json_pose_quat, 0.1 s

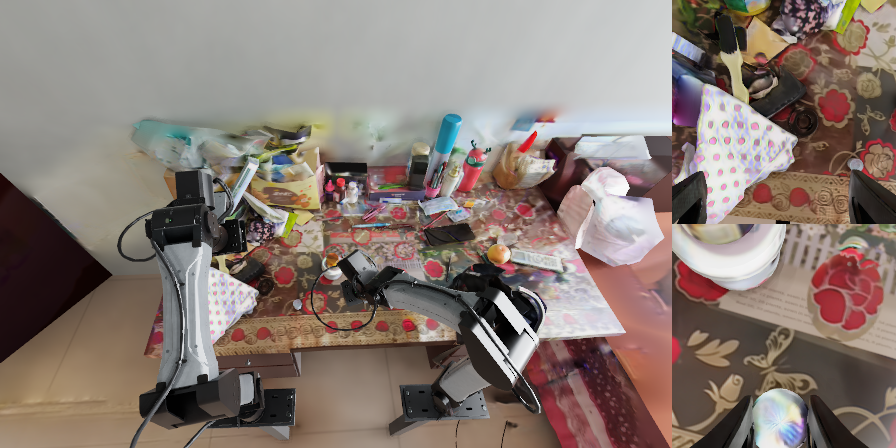R 284 -30 67, 46 13 -88, 31 -95 2, 28. L 281 282 312, 48 7 -87, 15 -99 0, 71. Camera -125 56 887, 62 -4 -78, -3 -100 2
{"right": {"position": [0.284, -0.030, 0.067], "rotation": [0.027, -0.957, -0.154, -0.243], "gripper": 0.028}, "left": {"position": [0.281, 0.282, 0.312], "rotation": [0.019, -0.965, -0.074, -0.251], "gripper": 0.071}}

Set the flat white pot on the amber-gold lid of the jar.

{"right": {"position": [0.319, -0.001, 0.131], "rotation": [0.054, -0.946, -0.191, -0.255], "gripper": 0.018}}
